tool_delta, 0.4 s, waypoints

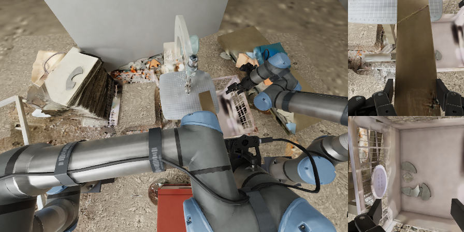R 370 760 470, -34 94 4, 93 33 19, 87. L 158 498 81, -7 85 52, 99 1 13, 56. Camera 1143, 1 92 38, 100 -1 0

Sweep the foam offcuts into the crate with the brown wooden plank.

R500500500 L449370438496500507460
